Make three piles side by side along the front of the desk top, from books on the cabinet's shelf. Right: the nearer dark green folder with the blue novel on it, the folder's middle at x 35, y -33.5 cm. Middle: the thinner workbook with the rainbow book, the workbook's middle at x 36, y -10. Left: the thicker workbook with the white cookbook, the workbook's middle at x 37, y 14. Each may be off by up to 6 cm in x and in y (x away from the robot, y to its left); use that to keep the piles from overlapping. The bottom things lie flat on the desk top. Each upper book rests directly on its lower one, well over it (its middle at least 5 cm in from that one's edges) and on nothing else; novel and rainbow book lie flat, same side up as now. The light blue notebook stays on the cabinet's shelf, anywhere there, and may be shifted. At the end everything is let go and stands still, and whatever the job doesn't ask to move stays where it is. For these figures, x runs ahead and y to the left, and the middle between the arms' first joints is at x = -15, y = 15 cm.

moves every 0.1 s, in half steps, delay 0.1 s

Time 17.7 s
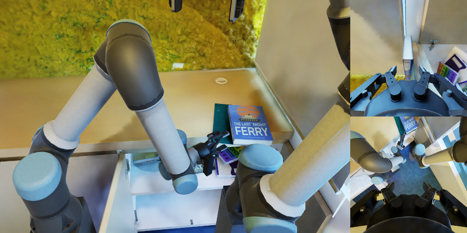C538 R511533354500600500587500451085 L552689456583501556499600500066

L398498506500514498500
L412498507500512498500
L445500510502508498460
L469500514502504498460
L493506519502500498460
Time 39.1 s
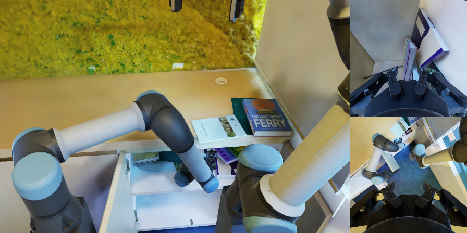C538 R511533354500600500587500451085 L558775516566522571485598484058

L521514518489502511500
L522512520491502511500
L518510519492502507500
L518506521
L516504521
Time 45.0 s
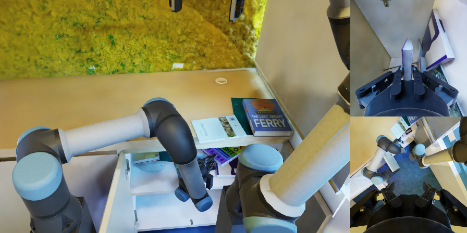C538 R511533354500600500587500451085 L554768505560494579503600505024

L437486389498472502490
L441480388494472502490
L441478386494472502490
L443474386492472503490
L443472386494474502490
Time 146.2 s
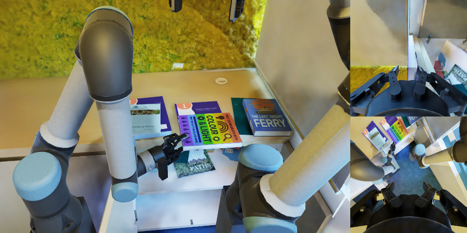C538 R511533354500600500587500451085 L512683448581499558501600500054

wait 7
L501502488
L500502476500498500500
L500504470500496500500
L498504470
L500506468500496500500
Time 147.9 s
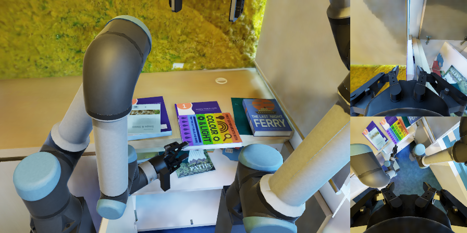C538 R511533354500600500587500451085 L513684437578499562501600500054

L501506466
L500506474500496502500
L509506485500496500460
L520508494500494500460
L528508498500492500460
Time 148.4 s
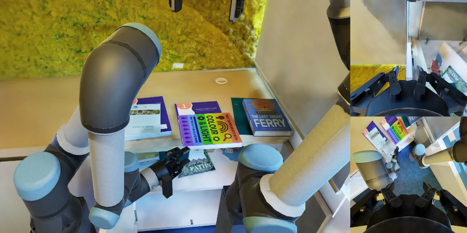C538 R511533354500600500587500451085 L514685431576499565501600500045

L530508498500492502463
L526508498500494502478
L528506498500494500487
L528504498500492500500
L532504498500492500500
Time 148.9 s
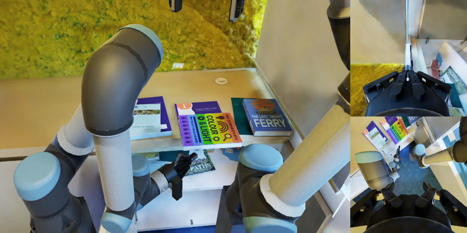C538 R511533354500600500587500451085 L521686431573500569500600500001

L532506498500492500500
L532504498500494500500
L530504500500492500499
L530504504500494500499
L531502508500492500499
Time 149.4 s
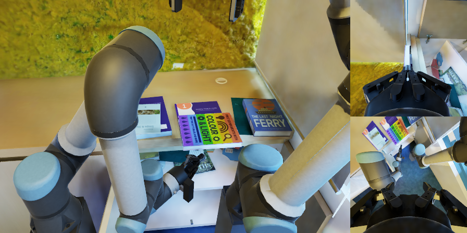C538 R511533354500600500587500451085 L528687431568500573500600500001

L531502508500492500499
L529502508500492500499
L527504512500494500499
L525504518502494502499
L526502520
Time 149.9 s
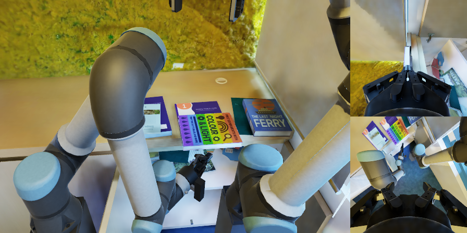C538 R511533354500600500587500451085 L535687433564499576501600500001

L524502520500494500499
L519502517
L516502519500496500499
L514502521500496502499
L508504523
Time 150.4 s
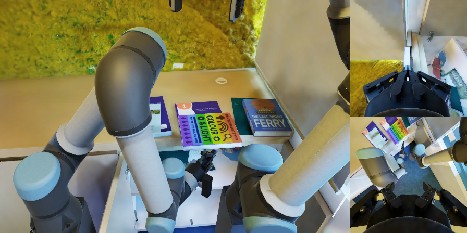C538 R511533354500600500587500451085 L540687437562499579501600501001

L502504520
L496504520
L498502520
L496502526
L497502532
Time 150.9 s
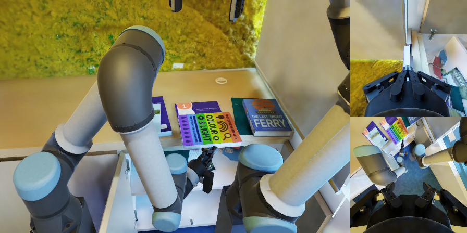C538 R511533354500600500587500451085 L540687441561500579500600500001

L496502524
L496502522
L494502525
L496502522
L496504524
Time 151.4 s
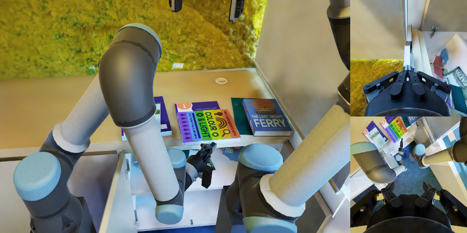C538 R511533354500600500587500451085 L540687447561500579500600500001

L496504524
L494504529
L494502523
L496502520
L496502520
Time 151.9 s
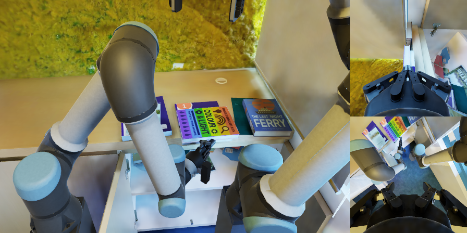C538 R511533354500600500587500451085 L539687452561500579500600500001

L496502522
L494502525
L495502516
L497502516
L497504516
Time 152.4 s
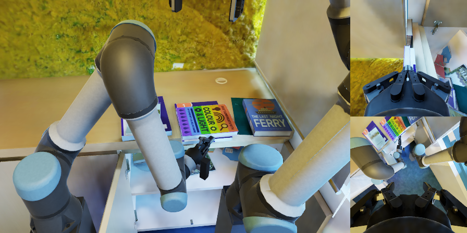C538 R511533354500600500587500451085 L539687456561500579500600500001

L495504518
L495504516
L493502517
L493502517
L493504515
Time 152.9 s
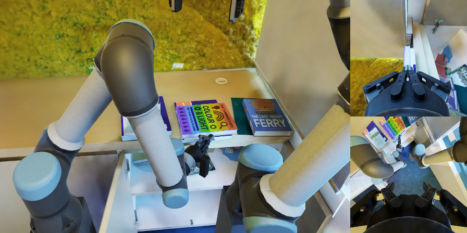C538 R511533354500600500587500451085 L539687459561500579500600500001

L497502510
L497502510
L495502510
L495502512
L495502512
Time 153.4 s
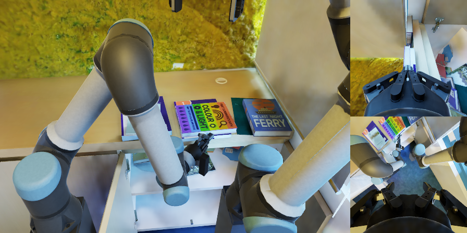C538 R511533354500600500587500451085 L539687461561500579500600500001

L495502510
L495504510
L497504508
L497504510
L495502508
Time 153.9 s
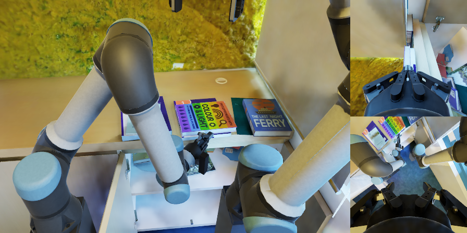C538 R511533354500600500587500451085 L538687462561499579500600501001

L495504510
L495504508
L495504510
L495502508
L495502510
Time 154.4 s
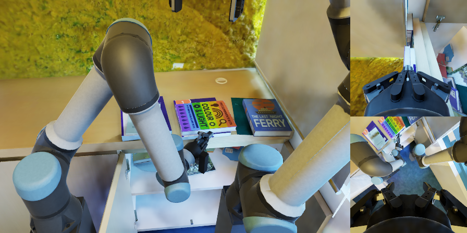C538 R511533354500600500587500451085 L538687463561499579500600501001

L495502508
L495502508
L494502506
L496502504
L496502504
L496502504
L496502504
L496502502
L496502502
L496502502
L493500489500494500499
L490496473500488500499
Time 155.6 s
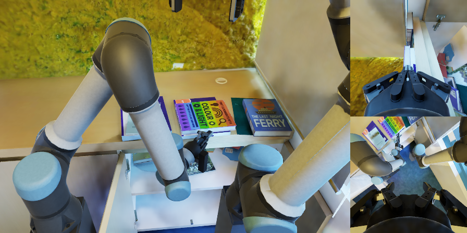C538 R511533354500600500587500451085 L538687464561500579500600500001

L477490442500480500499
L466482422500476500499
L443476406500480500540
L426472405500486500540
L411472419500494500540
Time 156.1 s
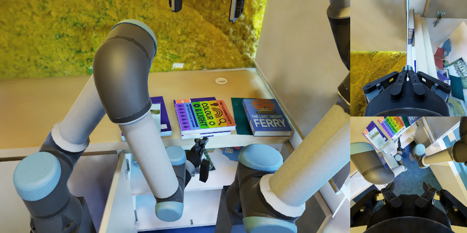C538 R511533354500600500587500451085 L530684450549500587500600500008

L411472433500498500540
L422478456500500500540
L439482469500502500540
L469490486500502500533
L487494493500502500520
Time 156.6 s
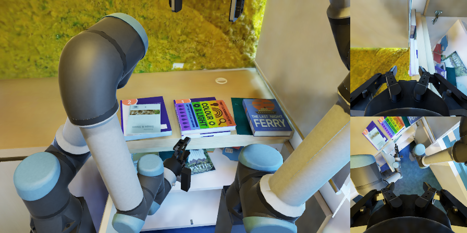C538 R511533354500600500587500451085 L513679438547500588500600500071

L500498498500500498507
hold
hold
hold
hold
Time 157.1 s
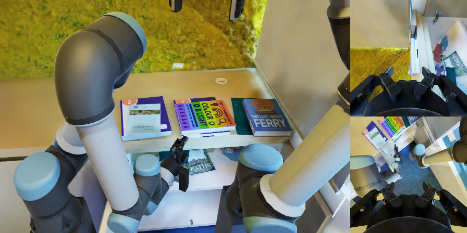C538 R511533354500600500587500451085 L512678437547500588500600500084

hold
hold
hold
hold
hold
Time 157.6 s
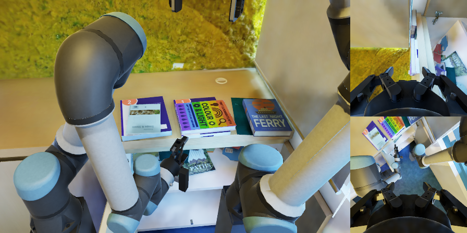C538 R511533354500600500587500451085 L512678437547499588500600500084

hold
hold
hold
hold
hold
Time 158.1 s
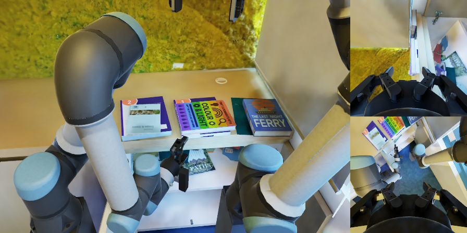C538 R511533354500600500587500451085 L512678437547499588500600500084

hold
hold
hold
hold
hold
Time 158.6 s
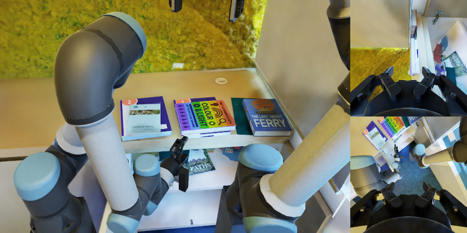C538 R511533354500600500587500451085 L512678437547499588500600500084

done
